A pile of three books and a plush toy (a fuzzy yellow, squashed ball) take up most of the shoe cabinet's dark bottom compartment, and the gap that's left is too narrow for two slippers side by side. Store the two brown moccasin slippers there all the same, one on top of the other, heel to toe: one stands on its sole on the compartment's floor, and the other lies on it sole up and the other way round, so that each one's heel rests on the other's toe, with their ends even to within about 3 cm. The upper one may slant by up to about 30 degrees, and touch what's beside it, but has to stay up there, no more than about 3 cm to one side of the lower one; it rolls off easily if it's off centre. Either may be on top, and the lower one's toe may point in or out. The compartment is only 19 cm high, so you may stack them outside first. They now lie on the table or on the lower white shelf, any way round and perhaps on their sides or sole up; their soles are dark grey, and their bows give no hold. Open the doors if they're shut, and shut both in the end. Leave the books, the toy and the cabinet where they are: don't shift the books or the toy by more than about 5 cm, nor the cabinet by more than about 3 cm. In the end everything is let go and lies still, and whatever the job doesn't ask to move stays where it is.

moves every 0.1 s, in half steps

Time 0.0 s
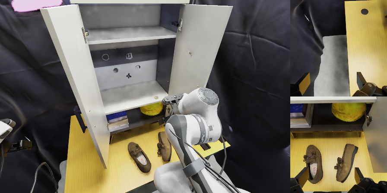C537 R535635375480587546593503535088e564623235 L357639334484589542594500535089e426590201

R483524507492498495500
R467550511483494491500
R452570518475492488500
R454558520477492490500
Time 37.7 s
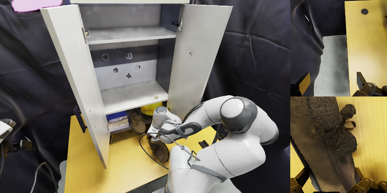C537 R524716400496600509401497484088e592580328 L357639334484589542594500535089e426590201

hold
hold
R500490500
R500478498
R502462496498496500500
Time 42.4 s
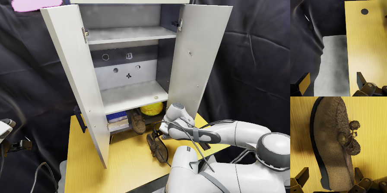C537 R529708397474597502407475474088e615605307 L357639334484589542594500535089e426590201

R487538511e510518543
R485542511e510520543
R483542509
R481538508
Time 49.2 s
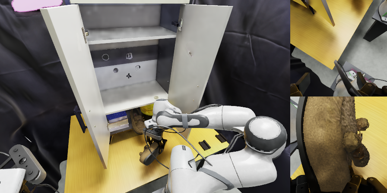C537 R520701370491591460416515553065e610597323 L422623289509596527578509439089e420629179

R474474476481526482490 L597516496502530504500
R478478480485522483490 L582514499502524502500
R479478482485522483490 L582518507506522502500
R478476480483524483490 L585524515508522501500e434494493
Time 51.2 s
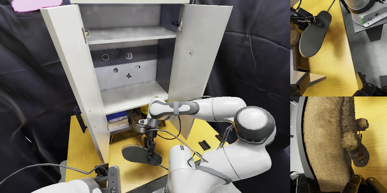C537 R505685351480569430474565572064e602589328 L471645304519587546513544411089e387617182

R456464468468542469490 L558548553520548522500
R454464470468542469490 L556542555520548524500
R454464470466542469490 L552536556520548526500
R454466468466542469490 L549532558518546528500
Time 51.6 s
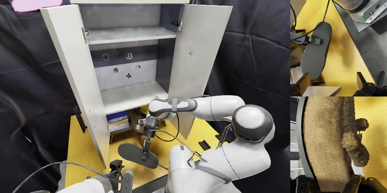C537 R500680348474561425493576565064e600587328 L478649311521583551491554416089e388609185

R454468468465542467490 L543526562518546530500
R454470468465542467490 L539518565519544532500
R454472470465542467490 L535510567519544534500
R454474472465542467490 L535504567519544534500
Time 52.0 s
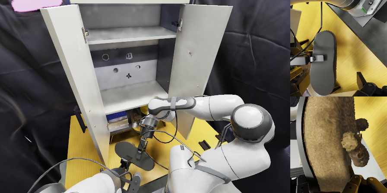C537 R494674343465550421516587547064e598585328 L484651319521580556462559429089e393598190

R452476474466540469490 L526504550514532525500
R454482478470538471490 L517506534507520517500
R455488482474534474490 L510506521503510510500
R459494487478528476490 L505502514503506508500e522494504
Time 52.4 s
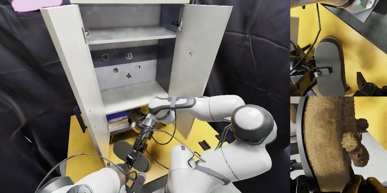C537 R489669340458542420531590531064e597584326 L487651323522580556452559435089e397592194

R465498491482524480490 L501500514503504506500e520502498
R466500493486522481490 L499500514504502504500
R468502493487520483490 L499500512
R468502493487520483490 L499500508
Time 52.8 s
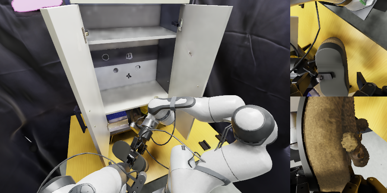C537 R486668338454538420537590522064e597583325 L487651324520580557449558436089e399592194

R468502493485520483490
R472506496489518485490
R478508498493514487490 L502500496
R482512501495510490490
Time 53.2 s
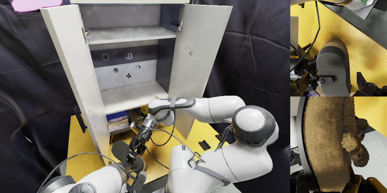C537 R484667338452536420540590517064e597583324 L487651325520580557449558437089e400592194

R484512501497510490490
R484512501497508490490
R484512501497508490490
R488512501499506492490
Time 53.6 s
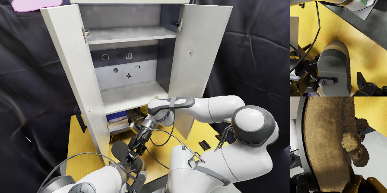C537 R483667338450536421543589515064e596582324 L487651325521580557450558436089e400592194

R492510501499504494490
R496506502
hold
hold
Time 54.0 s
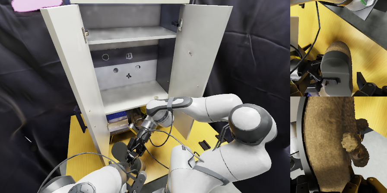C537 R482669338450537422545588513064e594580324 L487651325521580557450558436089e400593194

R500496500
R500494500
R500494500
R500494500
R500494500
R500494500
R500496500
R500496500
hold
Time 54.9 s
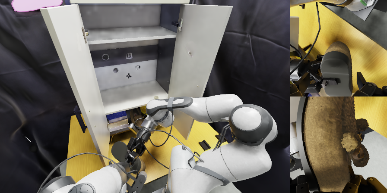C537 R482668338450537422545588513064e594580324 L487651324521579557450559437089e399593194

hold
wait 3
L498512506494500505500
L497520512487502511500
L496530520485502513500
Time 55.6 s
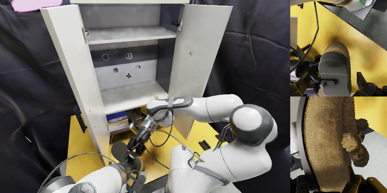C537 R482668338450537422544589513064e594581324 L486652324520581556448557436089e400592195

L502534528483502515500
L509542535487502511500
L515548539489502509500
L515538531494502505500
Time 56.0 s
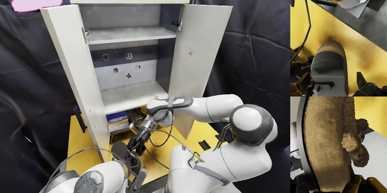C537 R482668338450537422544589513064e594581324 L486658327516584551446551433089e404588198

L519536532
L519534532
L519532532
L516528527
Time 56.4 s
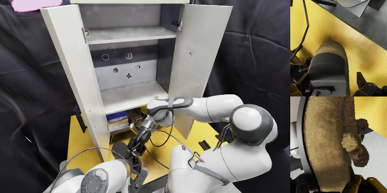C537 R482668338450537422545588514064e594581324 L487662330517584552446552434089e408584202

L512530525
L510530521
L510532521
L510532521
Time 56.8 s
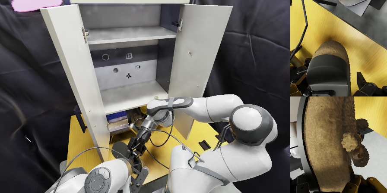C537 R482668338450537422545588514064e594581324 L488664332517584552446552434089e410582205

L510530519
L510530519
L509524517
L509520513
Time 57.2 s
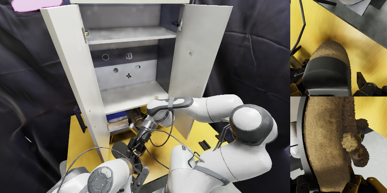C537 R482668338450537422545588514064e594581324 L488667333516584552446551434089e412580207

L507516511496500502460
L507512509496500502460
L507512509496500502460
R498496502 L501518506496500504460
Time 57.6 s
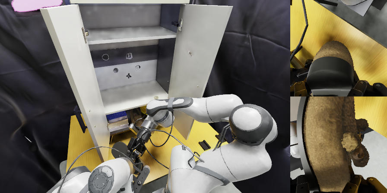C537 R482669338450537422545588514064e594581324 L489666334517584552446552434071e412580208

R498496502 L500520506496500504460
R498496502 L500520506496500504460
R498496500 L500520504496500504460
R498496500 L500520504496500504490
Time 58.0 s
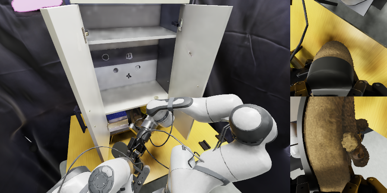C537 R482668338450538422545588514064e594581324 L489666334517584552446552434070e413580208

R498496500 L500520504496500504490
R498496500 L500520504496500504490
R498496500 L500520504496500504490
R498496500 L500520504496500504490
R498496500 L500520504494500503490
R498496500 L500520504494500503490
R498496500 L500520504494500503490
R498496498 L500520502494500503490
R498496498 L500520502494500503490
R498496498 L500520502494500503490
R498496498 L500520502494500503490
R498496498 L500520502494500503490
R498496498 L500520502494500503490
R498496498 L500520502494500503490
R498496498 L500520502494500503490
R498496498 L500520502494500503490
R498496498500500500524 L498512502498500502490
R498496498500500500524 L498502500500500500490
R498498498500500500524
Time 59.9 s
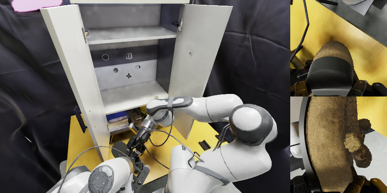C537 R482667338450537422544589513072e594580324 L489665335517583552446552434070e413580208

R504504500502500498516 L496504500
R510512505502500498506 L496508498
R511518507 L496508498
R526506530 L496508498
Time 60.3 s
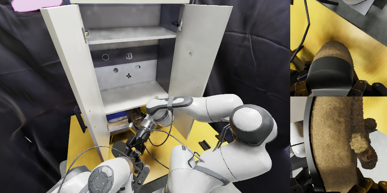C537 R481666337450535421543589512088e594581324 L489665335517583553446553434070e413580208

R542496554 L496508498
R545490560 L496508498
R550484572504500496495 L496506498
R554480577504500494495 L498504498
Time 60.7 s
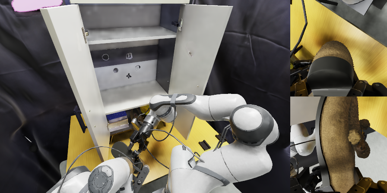C537 R486662344449535421542590512084e595581323 L488667334517584552446552434070e413580208

R547486568504498494500
R540472547510504481460 L506490500
R532456527515510469460 L506486502
R523466512516508471460 L506486502
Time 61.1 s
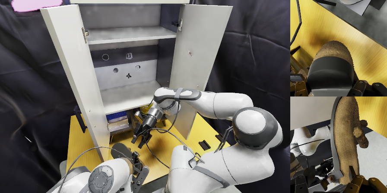C537 R490654351448539424548587512063e596581319 L488668334517584551446551433070e413579209

R524458498521514468460 L506486504
R523454488523518466460 L504486504
R521466486519516469460 L501488506e507510489
R526462478521520470462 L500490504e507510489
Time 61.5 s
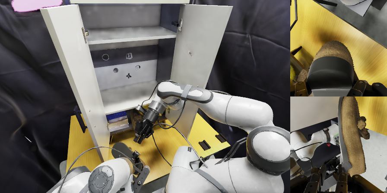C537 R493644350449552431560578515022e598583304 L489666334517584552446552434070e412580208

R530460472523524468473 L498496504
R526472474520522474483 L498500504
R535470471522526474493 L498502502
R543470469524530474500 L498504502
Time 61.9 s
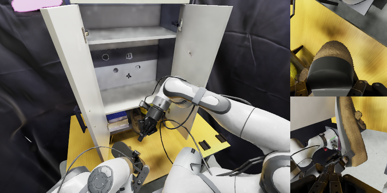C537 R497635346449564442571569514000e600589288 L489666335517583552446553434070e413580208

R540480473520526476500 L500504500
R550480476522528478500
R558480477522530478500
R554486482520528482500
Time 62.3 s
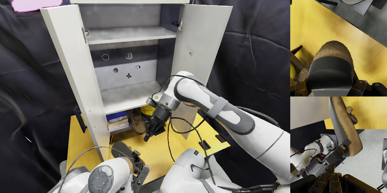C537 R504627341448573456578561510000e600600273 L489666334517584552446552434070e413580207

R563486489521530484500
R575486496521530484500
R580486499521530486500
R588488507519530488500e460556422
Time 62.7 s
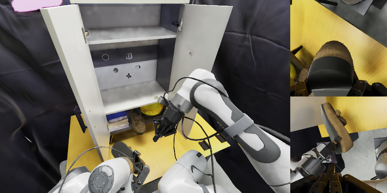C537 R515623339447580471583556503000e598611259 L489666334517584552446552434070e413581207

R591494516519530492500e452548428
R595498522517530491500 Le507506493
R572502522511522493500 Le507508493
R574506530508520495500
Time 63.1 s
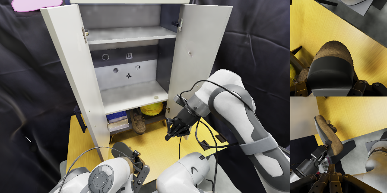C537 R528621339445583486584555495000e591619249 L489666334517584552446552434070e414581207

R577510538506518497500e460494473
R589512543506518499500e456486476
R573510538506512499500
R577514542506512499500
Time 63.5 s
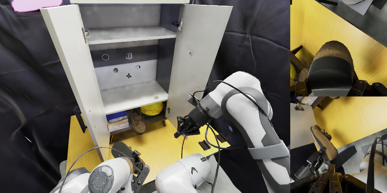C537 R539621343443582495582556487000e587622245 L489666334517584552446552434070e414582206

R580516549506510499500
R590518558506510499500e468456497
R572516552504506500500e468450499
R574518556504508500500
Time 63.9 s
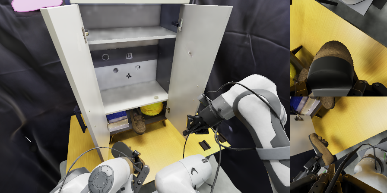C537 R549621346441581502579559483000e584622243 L489666334517584552446552434070e414582206

R579522565502510498500
R590526574502512498500
R575524568502508496500
R574528572502510496500e488430521
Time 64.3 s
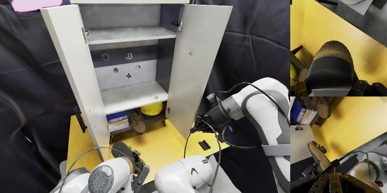C537 R559623352439579507576561477000e583620243 L489666334517584552446552434070e414582206

R574532578500510496500e490426525
R581538585500514496500 Le506506495
R570536572498510496500 Le507508493
R570542574498510496500
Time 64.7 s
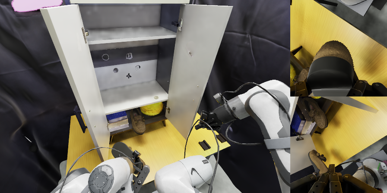C537 R568626359438577513572563471000e583617245 L489666334517584552446552434070e415582206

R572544578499510494500
R579550585499512494500
R566544574499508494500
R566546576497508494500
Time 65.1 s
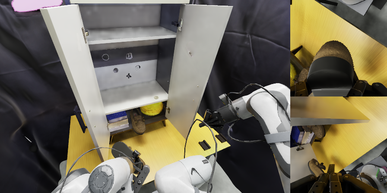C537 R577630367437576518568565465000e584613247 L489666334517584552446552434070e415583205

R570548580497508494500
R577552589497510494500
R566546576499506494500
R562548581499506492500
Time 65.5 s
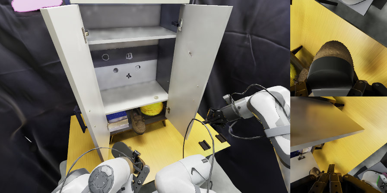C537 R584634374436574521563566460000e587610250 L489666334517584552446552434070e415583205

R559548587497506492500
R560554597497508492500
R551548583497504490500
R529546589495502490500
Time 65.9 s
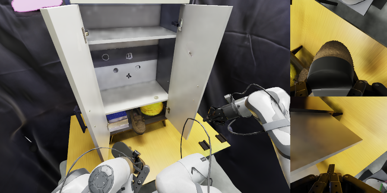C537 R590639384436572525559568456000e592607257 L489666334517584552446552434070e415583205

R510544593495502490500 Le506506495
R498544602495502490500 Le507508493
R497542590495502490500
R493538582493502489500
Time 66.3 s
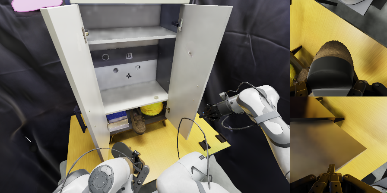C537 R588643395436572525558567455000e597604263 L489666334517584552446552434070e416583205

R494534574495504490500
R495530566495504492500
R495528560497504492500
R496528554497502492500
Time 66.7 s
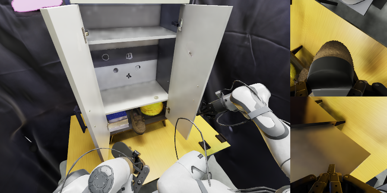C537 R586645402437573526558567452000e599602268 L489666334517584552446552434070e416584204

R498524548497502492500e496454544
R498524544497502492500e495456542
R499522542497502492500
R499522542497502492500
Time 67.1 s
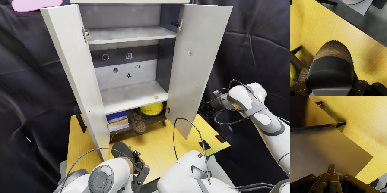C537 R585646405437573526557566451000e600600270 L489666335517584552446552434070e416584204

R497522542497500492500
R499522538499500492500
R501520532499500492500
R504518528499500492500 Le506506495
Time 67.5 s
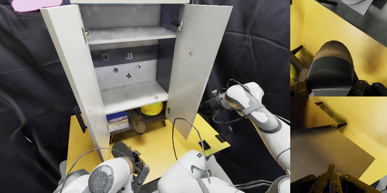C537 R584647407437573526557566451000e600599272 L489666334517584552446552434070e416584204

R506516525499500492500 Le506506495
R506516525499500492500
R506516525499500492500
R504516520499500494500
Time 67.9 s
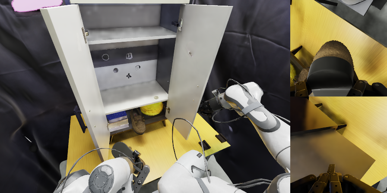C537 R584647409438574526557566450000e600598273 L489666335517584552446552434070e417584204

R503512514499498494500
R503508508
R504504502
R504500498
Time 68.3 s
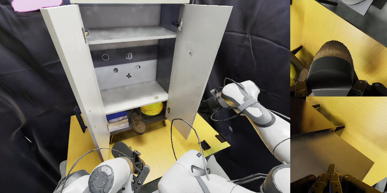C537 R585649411440576525559563450000e599595276 L489666334517584552446552434070e417585204

R502500496
R500498496
R499498494
R498498496
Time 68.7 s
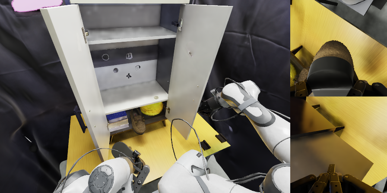C537 R585649411440576525559563450000e599595276 L489666334517584552446552434070e417585204

R498498496
R498498496
R498498496
R496498496
R496498496
R494498496
R494500496
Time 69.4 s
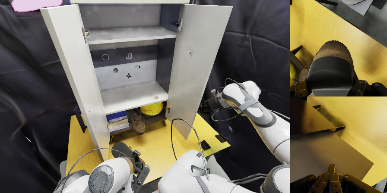C537 R585649410440575526559564451000e599595276 L489666334517584552446552434070e417585204

R494500496
R496502496
hold
hold
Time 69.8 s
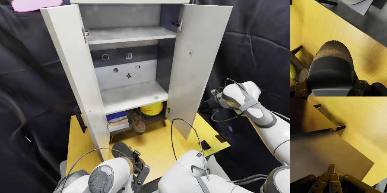C537 R585649410439575526559564451000e599596275 L489666334517584552446552434070e417585203

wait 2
Le515520483
Le531542468
Le544562453
L498492504e551578446
